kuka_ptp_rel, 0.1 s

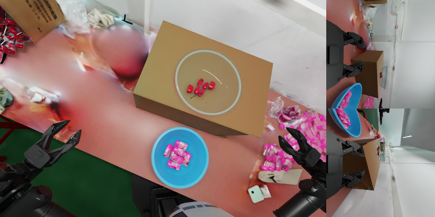R joints 15 -17 -59 -108 -26 19 86, 338 -461 330, 80 60 -3, 60 -80 1, 56. L joints 4 23 51 -101 17 26 -86, 410 449 315, 74 -67 -9, -66 -75 5, 55. Camera 350 185 910, 20 -15 -97, -6 -99 14

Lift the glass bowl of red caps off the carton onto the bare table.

R: PTP_REL {A1 -0.98, A2 0.80, A3 0.63, A4 -2.32, A5 -2.61, A6 4.97, A7 -2.84}
R: GRIP(55.2)
L: PTP_REL {A1 -1.28, A2 -1.84, A3 -0.69, A4 -1.94, A5 1.32, A6 2.59, A7 1.64}
L: GRIP(55.2)
